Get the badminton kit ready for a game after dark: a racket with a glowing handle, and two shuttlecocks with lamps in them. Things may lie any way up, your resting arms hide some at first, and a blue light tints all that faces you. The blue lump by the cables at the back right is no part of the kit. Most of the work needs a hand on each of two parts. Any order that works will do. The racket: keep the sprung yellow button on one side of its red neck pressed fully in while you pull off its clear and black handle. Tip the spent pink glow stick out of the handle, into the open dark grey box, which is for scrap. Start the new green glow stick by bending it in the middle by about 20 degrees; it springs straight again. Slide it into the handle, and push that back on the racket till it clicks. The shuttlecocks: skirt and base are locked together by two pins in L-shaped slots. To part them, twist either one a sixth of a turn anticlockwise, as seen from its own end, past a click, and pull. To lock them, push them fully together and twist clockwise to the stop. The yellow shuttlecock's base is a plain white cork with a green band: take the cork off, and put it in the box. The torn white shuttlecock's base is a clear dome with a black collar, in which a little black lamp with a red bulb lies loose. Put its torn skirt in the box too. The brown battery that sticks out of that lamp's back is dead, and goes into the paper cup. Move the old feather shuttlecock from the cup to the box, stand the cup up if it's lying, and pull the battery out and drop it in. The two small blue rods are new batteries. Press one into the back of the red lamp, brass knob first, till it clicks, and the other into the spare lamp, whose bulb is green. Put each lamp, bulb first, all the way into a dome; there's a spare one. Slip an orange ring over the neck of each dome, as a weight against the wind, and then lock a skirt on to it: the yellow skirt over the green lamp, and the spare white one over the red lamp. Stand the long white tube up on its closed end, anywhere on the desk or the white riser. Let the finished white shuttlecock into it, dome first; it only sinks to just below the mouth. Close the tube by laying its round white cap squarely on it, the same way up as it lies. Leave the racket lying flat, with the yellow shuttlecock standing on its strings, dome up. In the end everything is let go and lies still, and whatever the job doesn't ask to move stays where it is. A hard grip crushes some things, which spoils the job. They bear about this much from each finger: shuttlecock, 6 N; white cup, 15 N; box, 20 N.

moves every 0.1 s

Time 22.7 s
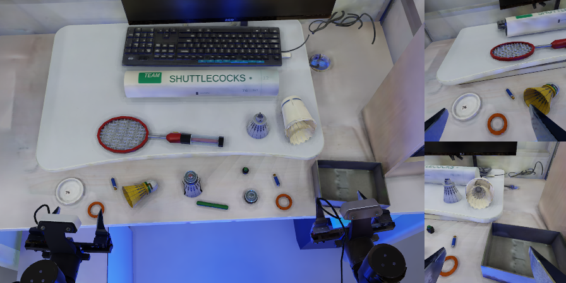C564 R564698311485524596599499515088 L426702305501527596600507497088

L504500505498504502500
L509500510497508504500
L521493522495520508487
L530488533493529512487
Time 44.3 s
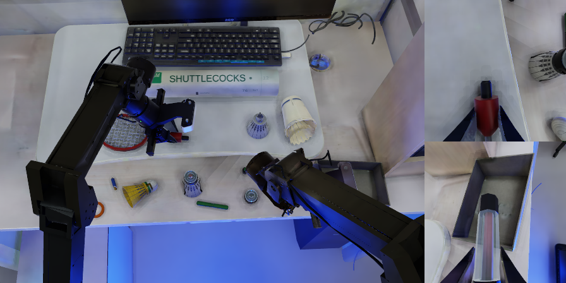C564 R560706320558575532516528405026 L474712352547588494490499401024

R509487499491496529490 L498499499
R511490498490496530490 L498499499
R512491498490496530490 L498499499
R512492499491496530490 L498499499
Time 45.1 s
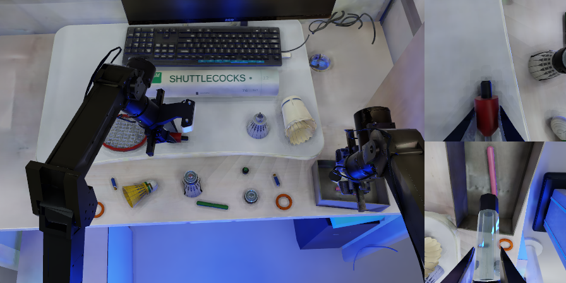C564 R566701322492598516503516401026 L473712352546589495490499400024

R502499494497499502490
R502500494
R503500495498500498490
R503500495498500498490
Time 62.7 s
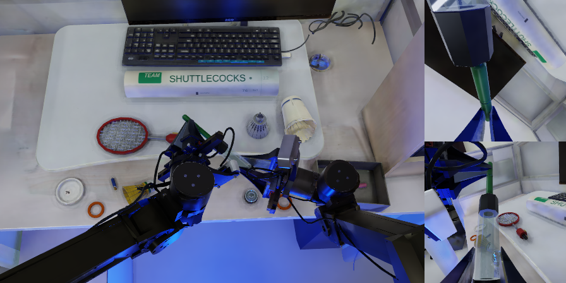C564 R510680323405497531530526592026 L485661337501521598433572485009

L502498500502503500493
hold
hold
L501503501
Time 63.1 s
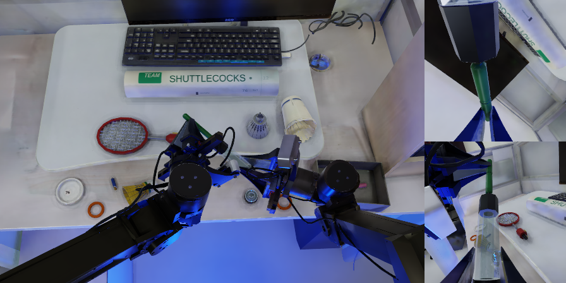C564 R510680323405497531530526592026 L485660337503520598433573487009

L501503501
L501502500
L501502500
L501502500
L501502500
L501502500
L501502500
hold
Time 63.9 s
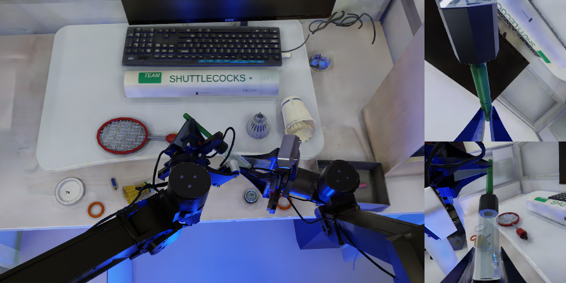C564 R510680323405497531530526592026 L486660337503520598432573488009

hold
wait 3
L503503498500499499492
L505505497499499498492
L508508495
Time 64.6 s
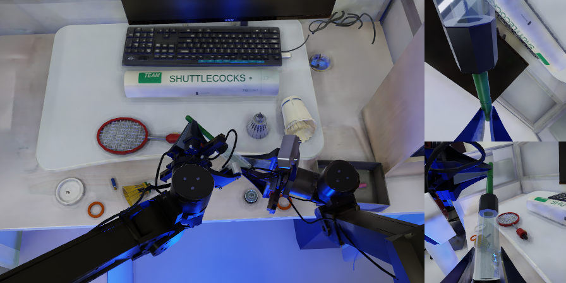C564 R510680323405497531530526592026 L487661336504521598433573487009

L509509494499499497493
L510509493
L511509493
L510507494
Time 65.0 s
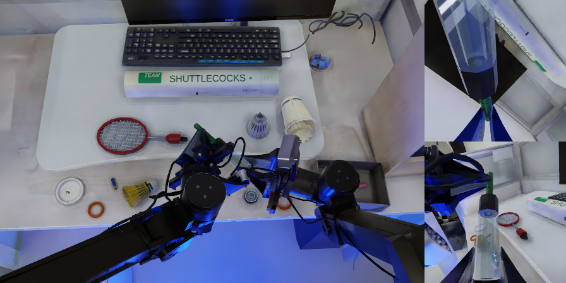C564 R510680323405497531530526592026 L491665334504522598433573486009

L509506495
L504503497
hold
hold
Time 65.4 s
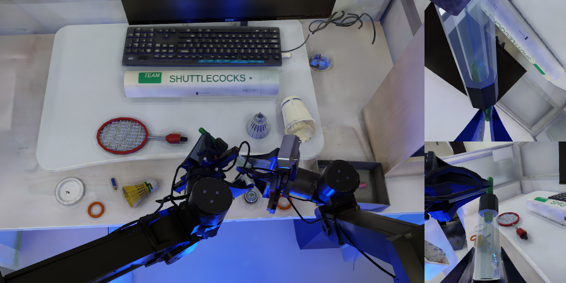C564 R510680323405497531530526592026 L493667333504522598433573486009

hold
hold
hold
hold
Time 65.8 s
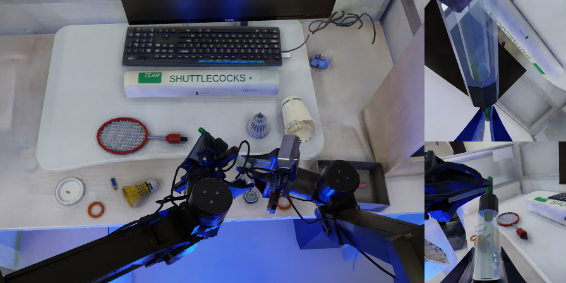C564 R510680323405497531530526592026 L493666333503521598434574486009

L501499500502502504492
L502498500503503509492
L504496500504506515492
L505496500505507519492
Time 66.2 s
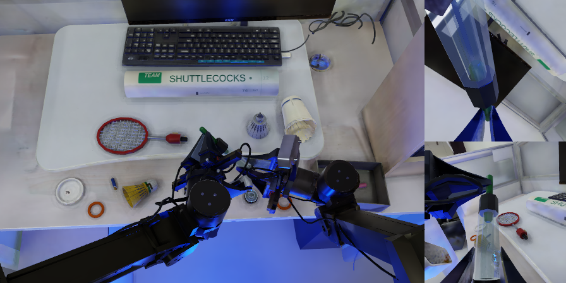C564 R510680323405497531530526592026 L493666333505518598426567491009

L505496500506508521492
L504496500506509521492
L504497501505508519492
L504497500504507516492
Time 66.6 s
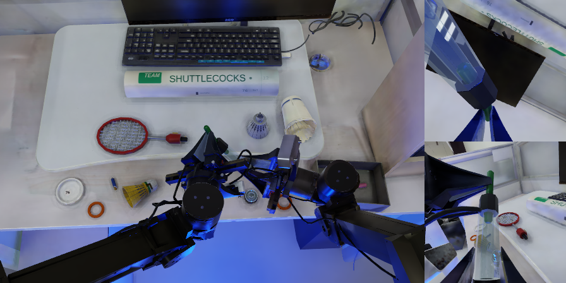C564 R510680323405497531530526592026 L495665333510515598412548502009

L503498500503504510492
L501499500501502505493
L501499500500501503493
hold
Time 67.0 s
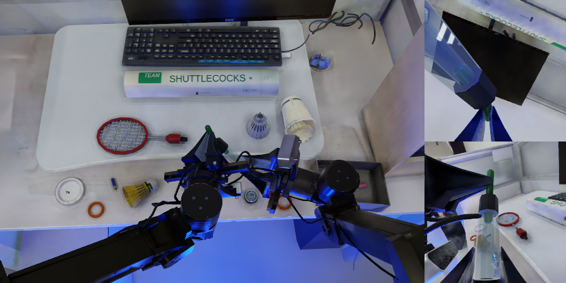C564 R510680323405497531530526592026 L495665333511514598410544504009

hold
hold
L501499500501502505493
L502499500502503507493
L502499500501503505492
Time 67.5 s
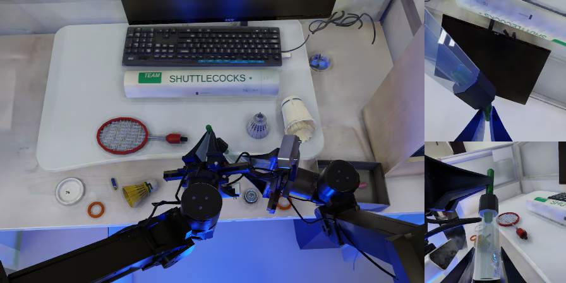C564 R510680323405497532530526592026 L495664333512514598408539506009

hold
L500500500499500496493
L498500500498498492493
L497501500496495485493
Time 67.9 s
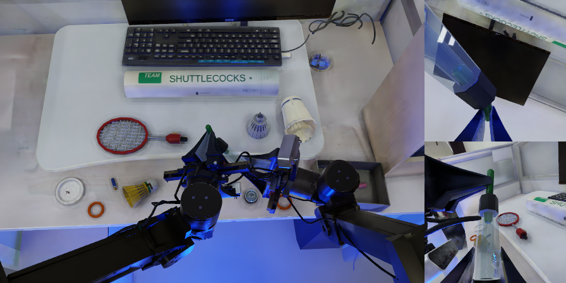C564 R510680323405497532530526592026 L495665333512514598410544504009

L496502500494492479493
L495503500493491475493
L495504500493490474493
L496504500494492479493
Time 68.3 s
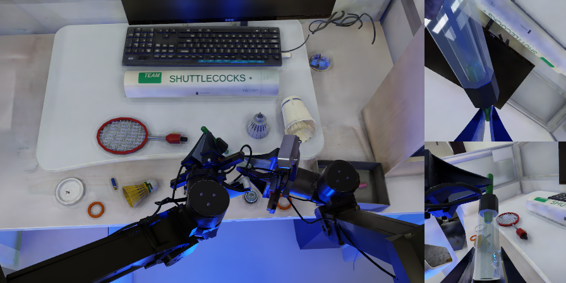C564 R510680323405497531530526592026 L494666333506518598424564493009

L496503500496494484492
L501504498498496490492
L504504497499498495492
L504503498500499498514
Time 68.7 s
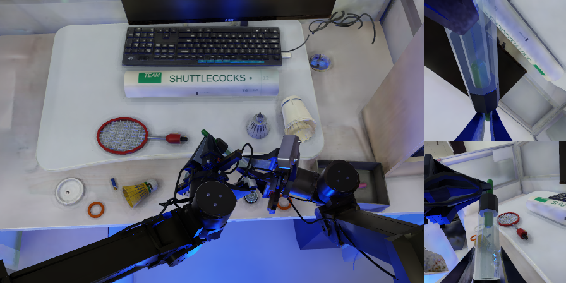C564 R510680323405497531530526592026 L494668332504521598433573487010

L501501500500499499514
L499499500500499498511
hold
hold
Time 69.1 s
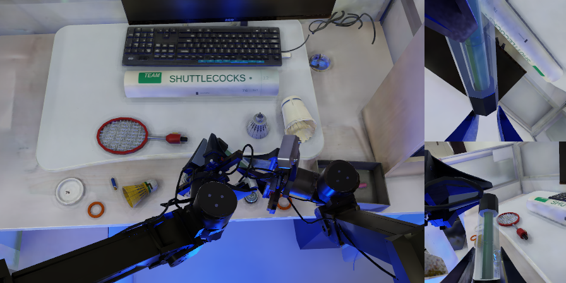C564 R510680323405497531530526592026 L494668332504521598433573487022

hold
hold
hold
hold
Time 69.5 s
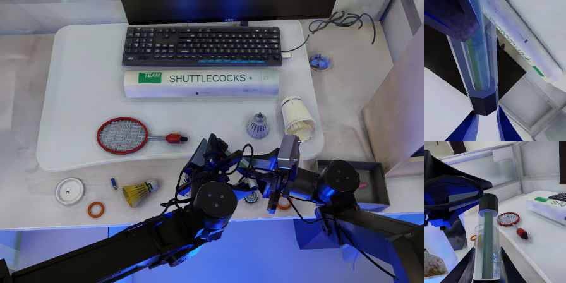C564 R510680323405497531530526592026 L494668332504521598434574486022

hold
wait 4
L496496499
L491492498
L483492499495499498500
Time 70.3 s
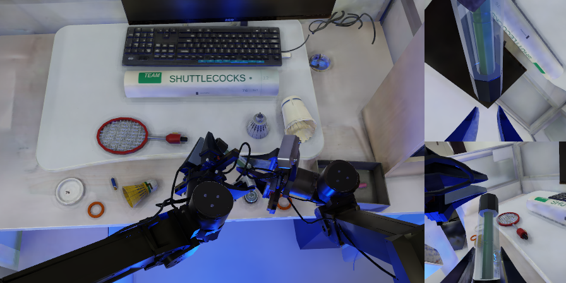C564 R510680323405497531530526592026 L492665331503521598435575486022

L476497501490499496500
L473517511475498488506
L473535519462497481506
L472549521454496478507
